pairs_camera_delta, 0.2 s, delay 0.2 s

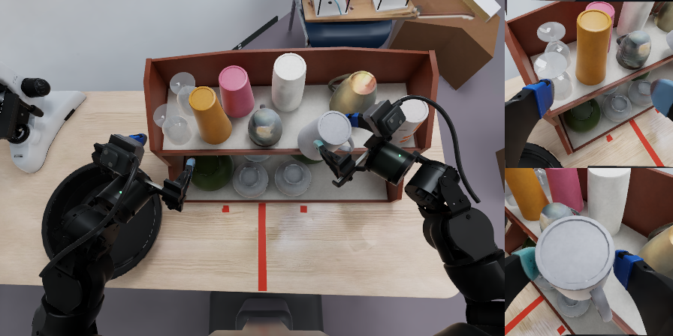R 150 -67 562, -62 -48 62, 72 -66 22, 70. L -149 -31 523, 41 -62 67, 90 40 -17, 90. Camera 850, -6 -28 -96

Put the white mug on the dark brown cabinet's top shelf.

R: position x=-17 y=-43 z=+19 rotation rx=-3.9 ry=+8.4 rz=+1.1 grip=-41 | L: position x=+0 y=+0 z=+0 grip=-1
